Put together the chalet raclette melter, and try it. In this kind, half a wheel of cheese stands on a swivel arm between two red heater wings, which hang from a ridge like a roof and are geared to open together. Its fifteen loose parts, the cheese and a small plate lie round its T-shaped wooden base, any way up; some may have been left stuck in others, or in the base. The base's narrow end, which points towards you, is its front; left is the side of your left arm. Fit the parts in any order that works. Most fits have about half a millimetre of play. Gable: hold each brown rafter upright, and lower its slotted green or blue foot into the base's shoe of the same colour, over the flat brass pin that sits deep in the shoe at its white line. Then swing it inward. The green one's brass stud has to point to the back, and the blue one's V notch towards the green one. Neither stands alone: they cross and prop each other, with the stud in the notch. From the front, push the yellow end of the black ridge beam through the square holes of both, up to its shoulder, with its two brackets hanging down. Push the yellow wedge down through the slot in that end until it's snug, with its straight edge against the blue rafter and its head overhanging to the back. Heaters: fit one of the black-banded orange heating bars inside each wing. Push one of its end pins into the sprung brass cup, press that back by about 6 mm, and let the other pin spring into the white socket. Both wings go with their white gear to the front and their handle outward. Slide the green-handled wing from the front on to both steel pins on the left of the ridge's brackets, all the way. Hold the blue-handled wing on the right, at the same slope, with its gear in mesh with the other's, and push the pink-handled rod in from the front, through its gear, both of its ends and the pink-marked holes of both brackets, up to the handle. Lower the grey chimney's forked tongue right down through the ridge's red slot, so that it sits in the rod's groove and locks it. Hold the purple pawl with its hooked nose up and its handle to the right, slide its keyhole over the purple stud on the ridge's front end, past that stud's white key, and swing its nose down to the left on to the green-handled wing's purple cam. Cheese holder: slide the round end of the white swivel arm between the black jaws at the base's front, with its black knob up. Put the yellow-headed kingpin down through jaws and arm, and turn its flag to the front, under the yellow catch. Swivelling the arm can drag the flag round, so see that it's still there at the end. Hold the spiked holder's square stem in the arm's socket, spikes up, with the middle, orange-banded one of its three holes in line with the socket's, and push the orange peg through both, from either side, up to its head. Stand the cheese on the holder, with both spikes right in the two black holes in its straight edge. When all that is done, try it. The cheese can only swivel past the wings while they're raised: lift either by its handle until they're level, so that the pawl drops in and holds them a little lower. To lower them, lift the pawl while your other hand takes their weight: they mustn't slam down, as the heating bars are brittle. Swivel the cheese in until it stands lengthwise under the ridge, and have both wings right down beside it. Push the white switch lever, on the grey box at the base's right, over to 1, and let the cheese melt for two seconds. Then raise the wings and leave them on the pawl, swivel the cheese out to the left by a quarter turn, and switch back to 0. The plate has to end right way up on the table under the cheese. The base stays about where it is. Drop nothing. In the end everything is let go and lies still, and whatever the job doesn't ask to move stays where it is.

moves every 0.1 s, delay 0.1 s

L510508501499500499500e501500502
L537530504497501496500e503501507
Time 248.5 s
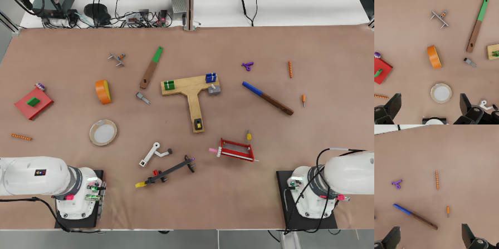C570 R637611406505600505599495486085e631567286 L381610389496600497600504498085e370564276

L578563503494502492500e506503514
L622600494491502488500e511504522
L600584492492501491500e509504518
L616603470488500491500e514505521
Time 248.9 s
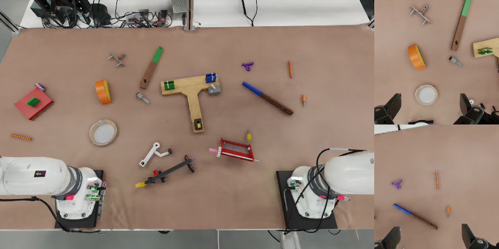C570 R637611406505600505599495486085e631567286 L403628389503600491600497495085e372565279

L576567474492498493500e509504513
L598589449488496492500e515505514
L569562459491496494500e511503508
L591590427486493495500e518506512
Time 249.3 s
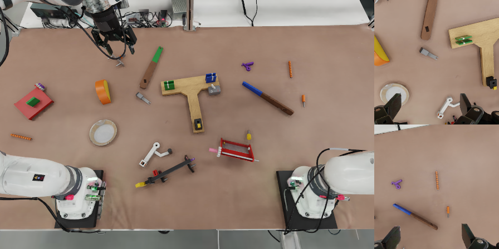C570 R637611406505600505599495486085e631567286 L432655379510597480599489496085e376567285

L564564444490494496500e514504508
L575588412486491498500e521507511
L549562435490493499500e515505507
L551580406487490503500e521507508
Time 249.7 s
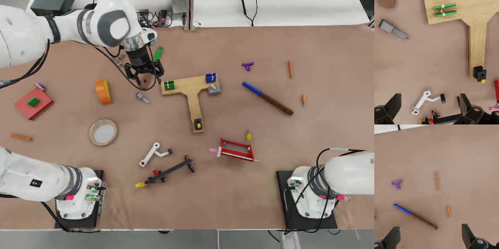C570 R637611406505600505599495486085e631567286 L455679357515593468599485503085e382569289

L544588387485488506500e526509509
L530567410489490505500e521507506
L518566407490490508500e522508504
L506554420492490508500e519507502
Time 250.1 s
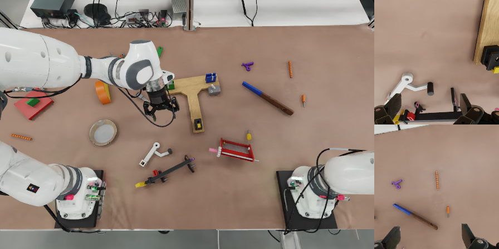C570 R637611406505600505599495486085e631567286 L468704327513589456599492513085e388571292

L501540437494491507500e514505500
L499524462497494504500e509502498
L500509484499496502500
L502500498500496500500
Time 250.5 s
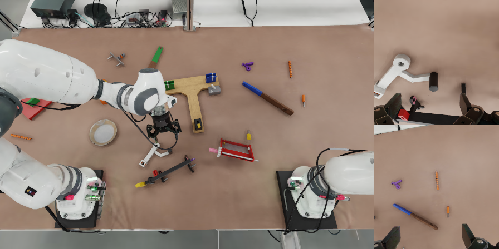C570 R637611406505600505599495486085e631567286 L468716308509586451598500519085e393573293

L502497502500497500500
L502497502
L502497501
L502497501
L502497501
L502497501
L502497501
L502497501
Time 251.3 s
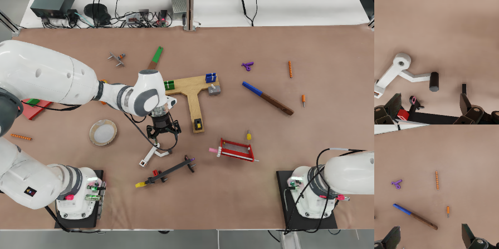C570 R637611406505600505599495486085e631567286 L468717308510586450598501520085e393573293

L502497500
L502497500
L502497499
L501497500
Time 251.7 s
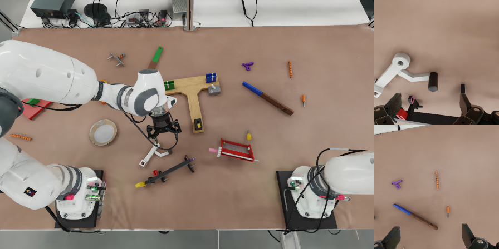C570 R637611406505600505599495486085e631567286 L469716308511586450598500522085e393573293

L500498500
L499498500
L499498500
L499498500
L499498500
L499498500
L499498500
L499498500
L499498500
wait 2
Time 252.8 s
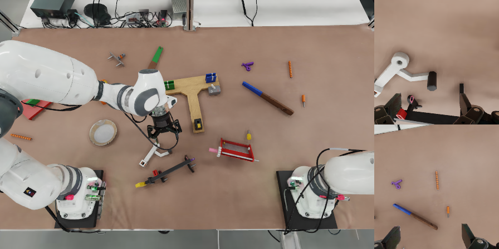C570 R637611406505600505599495486085e631567286 L469716308511586451598500522085e393573293

L498500499
L498501499
L498501499
L499511492500500500460
L501521486500500500460
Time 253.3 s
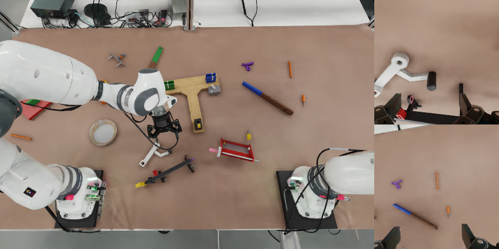C570 R637611406505600505599495486085e631567286 L469716308511586451598500522085e393573293

L501521487501500500461
L503526486501501500478
L505527487500501500494
L506528488
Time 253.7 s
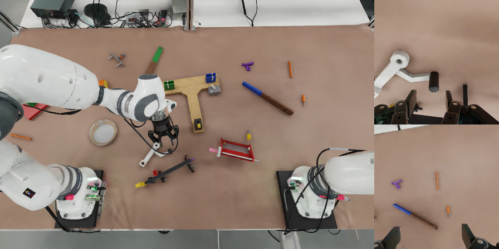C570 R637611406505600505599495486085e631567286 L469719305511587452598500522045e395573292

L507526490
L507524491
L507522492
L507520492
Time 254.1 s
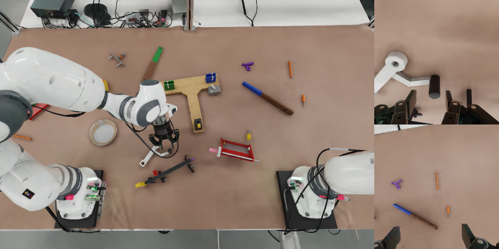C570 R637611406505600505599495486085e631567286 L469724302510587453598501522045e397575294

L507517493
L507516492
L507516492
L507516492
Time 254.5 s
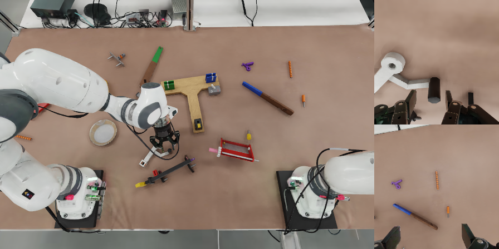C570 R637611406505600505599495486085e631567286 L469727301510587452597501522045e398576296

L506515493
L505513494
L505511496
L505510496
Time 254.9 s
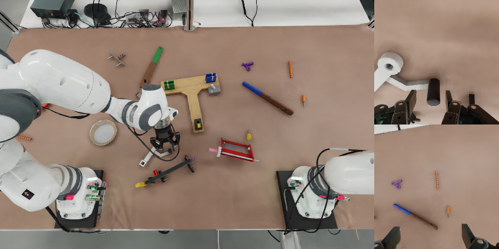C570 R637611406505600505599495486085e631567286 L469728300510587452597501523045e399577297

L505509496
L505509496
L505509496
L505509496
L505509496
L505508497
L504506499
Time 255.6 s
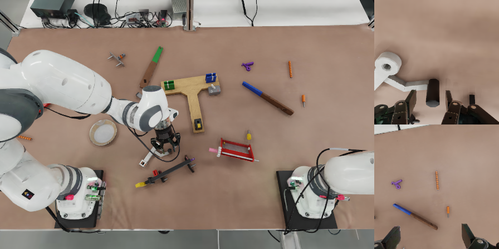C570 R637611406505600505599495486085e631567286 L470730299510587452598501522045e400578297

L503503501
L503500503
L504499503
L504499503
